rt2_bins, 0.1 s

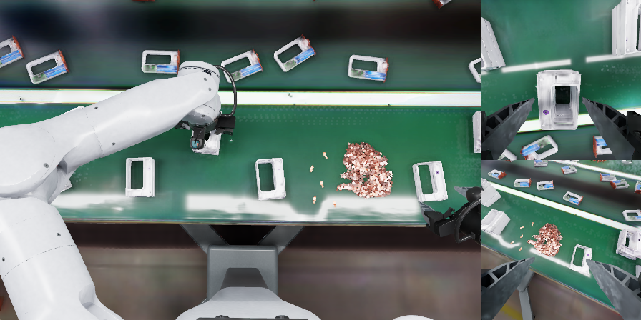R 245 -400 180, 51 21 -84, 37 -93 0, 82. L 417 98 77, 0 0 -100, 11 99 0, 81. Camera 166 13 1000, 18 0 -98, 1 -100 0

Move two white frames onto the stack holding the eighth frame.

0 128 128 128 128 128 128 2 128 128 129 128 128 128 96
